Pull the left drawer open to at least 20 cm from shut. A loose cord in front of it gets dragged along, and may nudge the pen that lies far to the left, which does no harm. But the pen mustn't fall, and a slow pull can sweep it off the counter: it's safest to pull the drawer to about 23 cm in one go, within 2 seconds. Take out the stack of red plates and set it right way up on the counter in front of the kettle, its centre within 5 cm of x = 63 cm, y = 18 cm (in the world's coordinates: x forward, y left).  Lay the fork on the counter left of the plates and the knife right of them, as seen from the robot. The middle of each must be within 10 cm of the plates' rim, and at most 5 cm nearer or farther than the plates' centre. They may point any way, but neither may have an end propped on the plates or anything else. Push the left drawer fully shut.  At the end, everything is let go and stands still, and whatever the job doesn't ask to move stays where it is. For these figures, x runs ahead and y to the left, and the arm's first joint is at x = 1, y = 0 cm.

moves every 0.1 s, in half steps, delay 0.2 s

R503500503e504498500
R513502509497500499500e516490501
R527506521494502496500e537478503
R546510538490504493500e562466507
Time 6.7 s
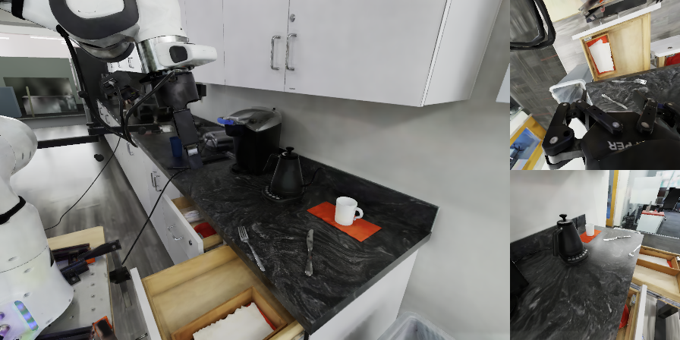C522 R467547363521597492471514595088e341466329

R564516559487504491500e590454514
R578524583485502487500e615446526
R587536608484500485500e639442540
R590552635486498484500e658444557
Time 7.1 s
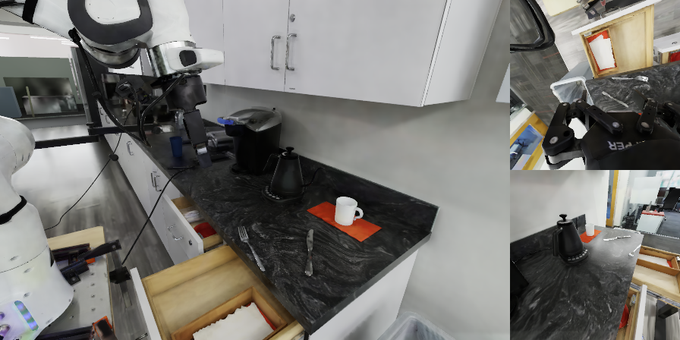C522 R473549370525596488472519594088e349462331

R588570662488496483500e673452575
R576588690492492484500e680464595
R556610714498488486500e682480614
R531632735503484488500e679500631
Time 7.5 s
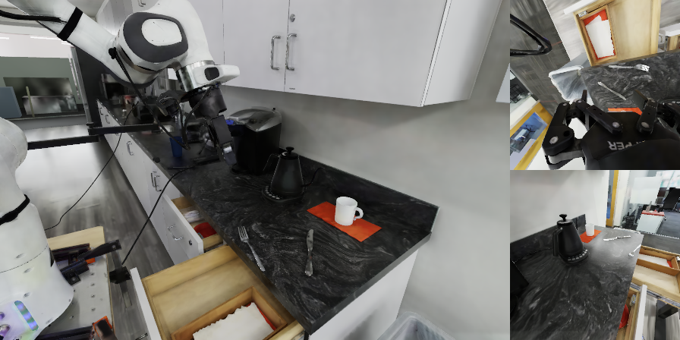C522 R484559395535592484471527592088e372455340

R501652746508482490500e668520645
R498614677508488494500e622522611
R472626678510486498500e609538617
R446638683513484500500e598552622
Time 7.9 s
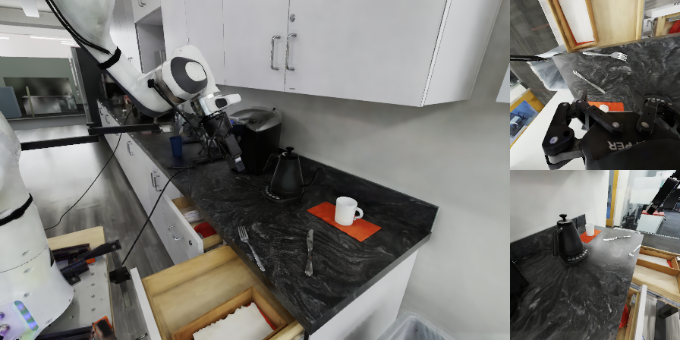C522 R482577425540591490464526590088e391455354

R406662702517480503500e593568640
R423628648513486505500e568556610
R405640638513486509500e559568614
R387644629515486513500e550578614
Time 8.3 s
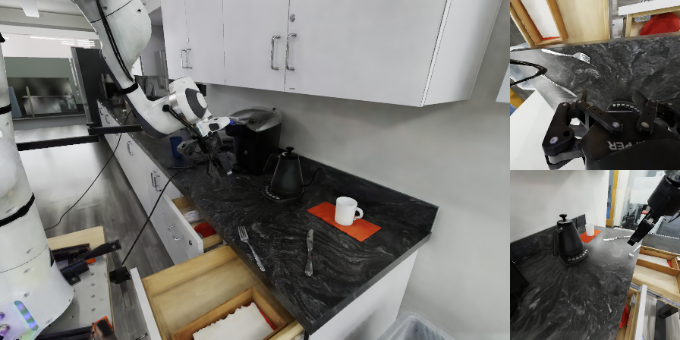C522 R469597451539592500455519587088e403462371

R358656627516484515500e541588618
R339660614515486519500e532594617
R342650592512488521500e522594606
R364626569511490519500e516584587
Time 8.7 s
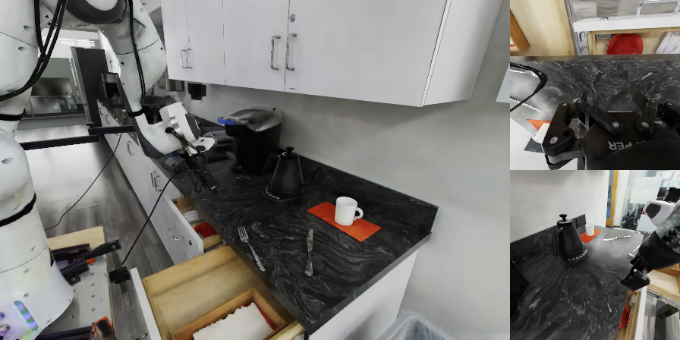C522 R444621469529595510446508584088e410474389

R397596549508494514500e510568566
R436562534507496510500e508548542
R471532524504498505500e506528522
R494510516
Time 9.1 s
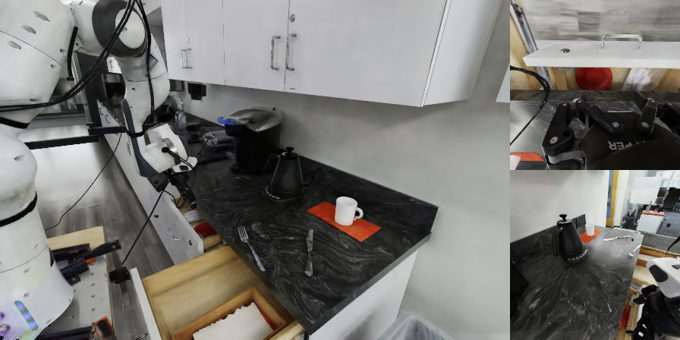C522 R428636475521597513443502582088e411483398

R503498512
R503496507
R502496504
R500498504
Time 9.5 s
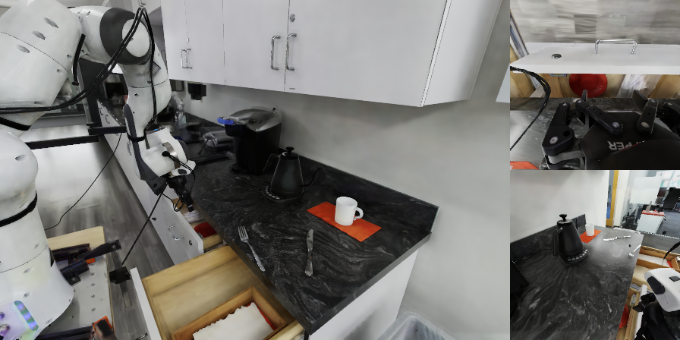C522 R427637477521597513442501582088e411485401

R501498502
hold
hold
hold
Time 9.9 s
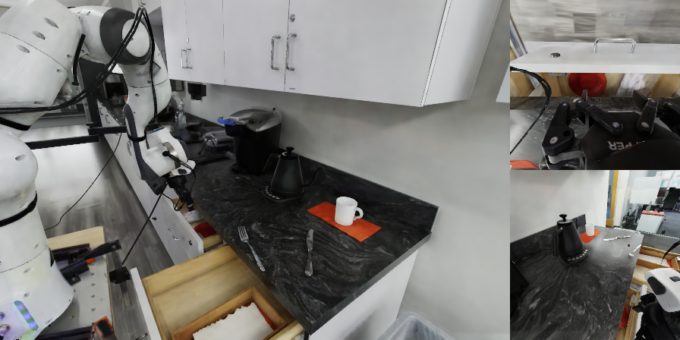C522 R427637477521597514442501582088e411485401

R504522500500500500460
R508544503500500500460
R509566505500500500460
R508580507500500500469
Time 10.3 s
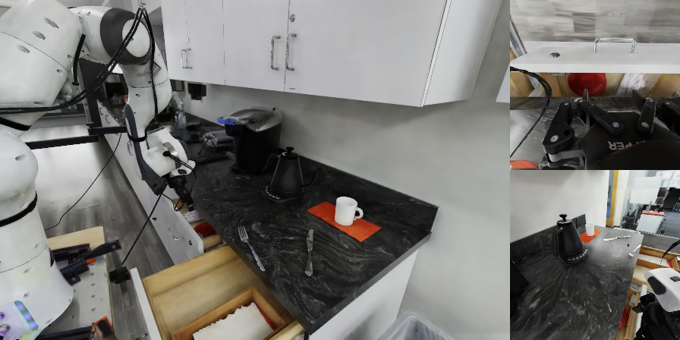C522 R427638477521597515442500582075e412487402

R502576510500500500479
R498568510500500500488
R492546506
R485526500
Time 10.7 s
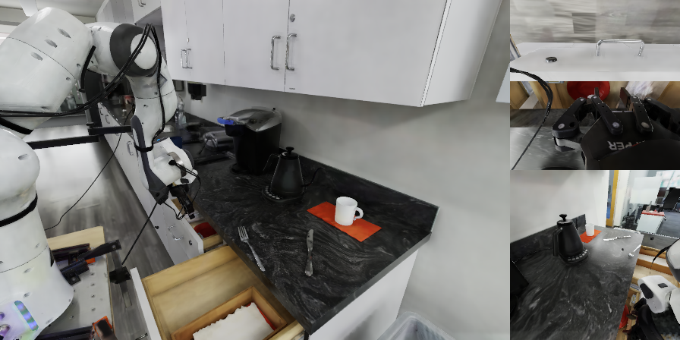C522 R428649477520597514443500582044e413493406

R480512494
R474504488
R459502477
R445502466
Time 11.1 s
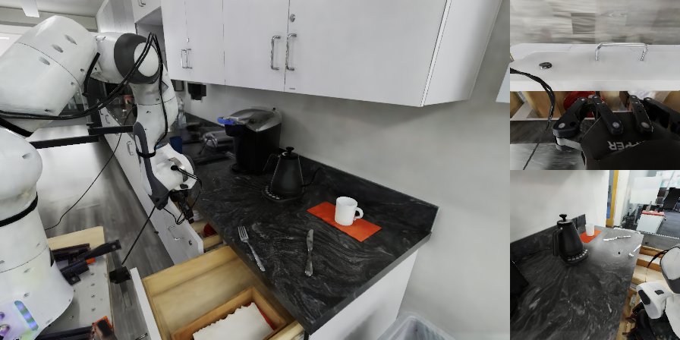C522 R427652477521597515442500582044e411496409

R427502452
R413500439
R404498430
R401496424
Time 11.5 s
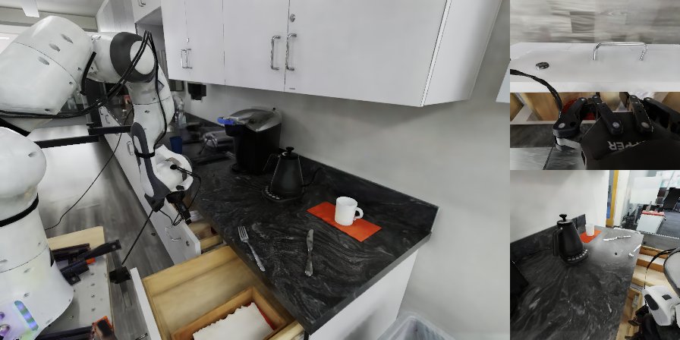C522 R421653474522596516442499582044e407495410

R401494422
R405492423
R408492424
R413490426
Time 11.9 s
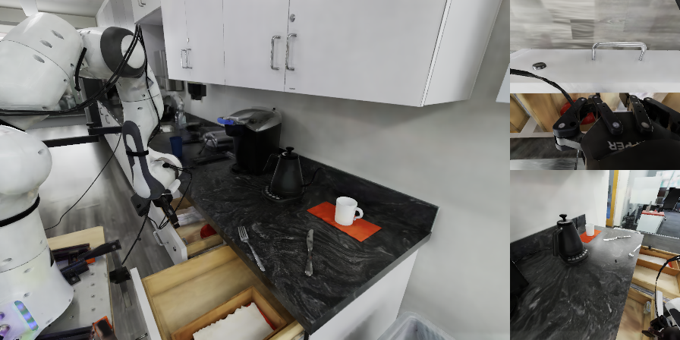C522 R410653467521596516442499582044e400493411

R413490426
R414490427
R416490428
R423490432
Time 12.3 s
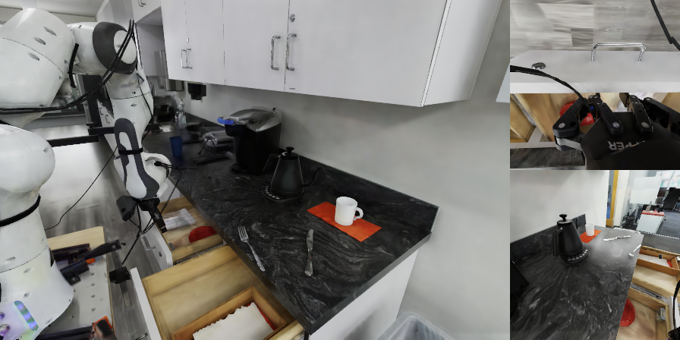C522 R400653460520597516442499582044e396491410

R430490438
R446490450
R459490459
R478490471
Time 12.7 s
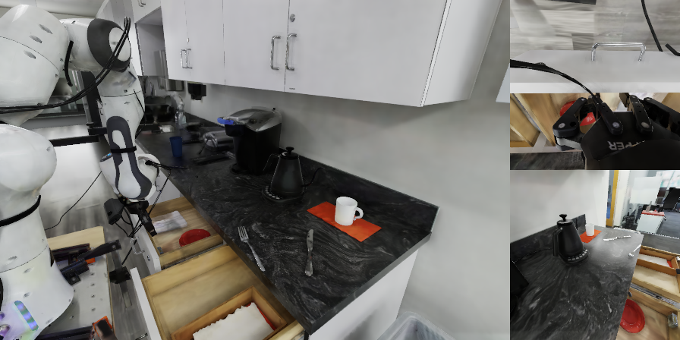C522 R394653456521597516442499582044e393489410

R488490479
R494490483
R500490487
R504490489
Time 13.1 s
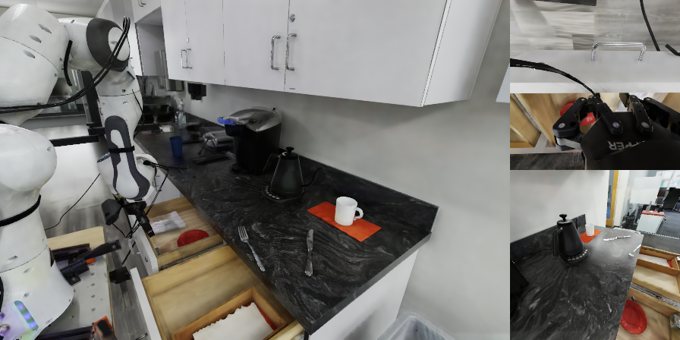C522 R393653455521597516442499582044e393489410

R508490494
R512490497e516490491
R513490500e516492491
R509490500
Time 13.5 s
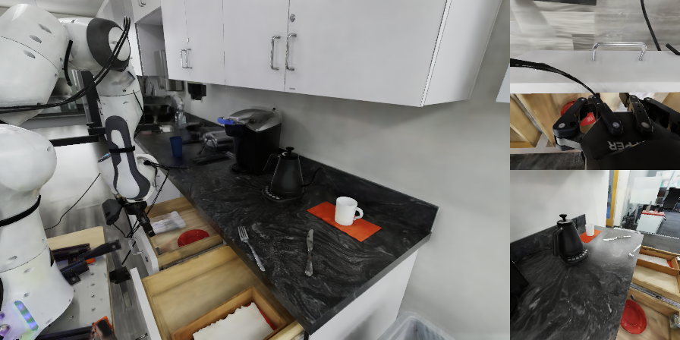C522 R395653455521597515443499582044e394489410

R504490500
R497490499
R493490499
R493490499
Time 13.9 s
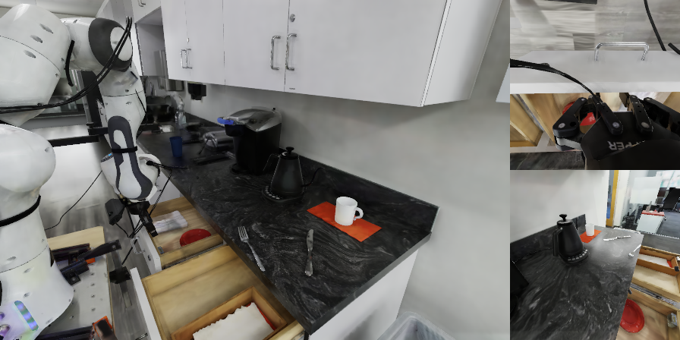C522 R397653455521597515443499582044e395489410

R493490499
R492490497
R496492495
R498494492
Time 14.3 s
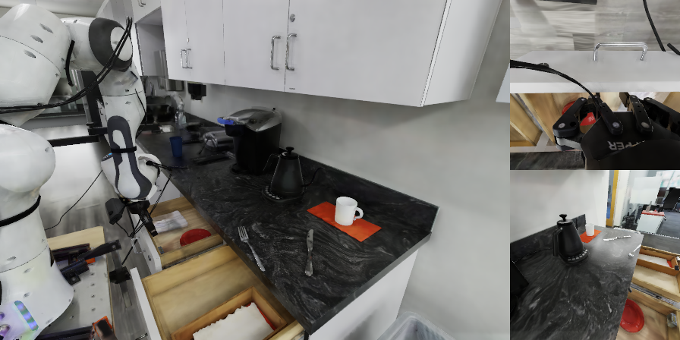C522 R396653456521597515443499582044e395489409

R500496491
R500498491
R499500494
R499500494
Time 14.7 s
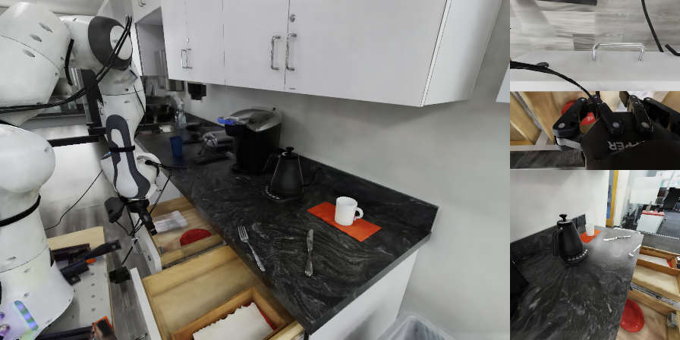C522 R396652456521597515442500582044e395488409

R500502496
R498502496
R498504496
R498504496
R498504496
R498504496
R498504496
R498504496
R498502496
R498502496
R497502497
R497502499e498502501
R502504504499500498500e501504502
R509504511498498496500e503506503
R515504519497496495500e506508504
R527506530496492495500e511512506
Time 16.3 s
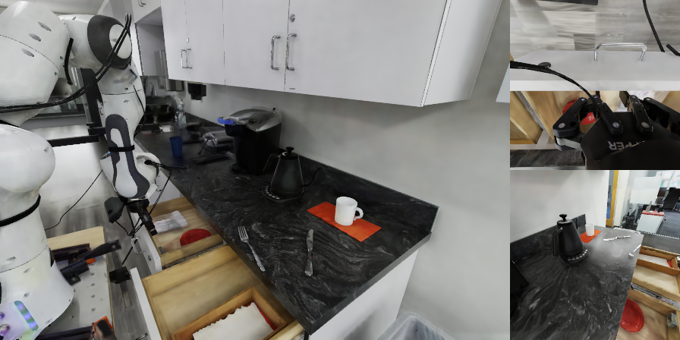C522 R396652455522597514442501582044e395488409

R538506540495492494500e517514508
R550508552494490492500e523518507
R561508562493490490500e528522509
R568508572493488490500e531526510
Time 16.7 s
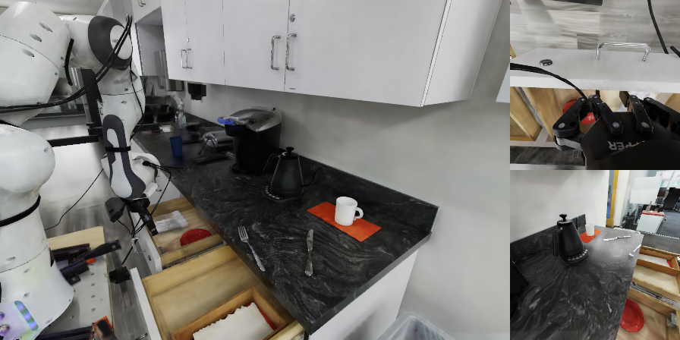C522 R398652456524597510439507579044e396489409

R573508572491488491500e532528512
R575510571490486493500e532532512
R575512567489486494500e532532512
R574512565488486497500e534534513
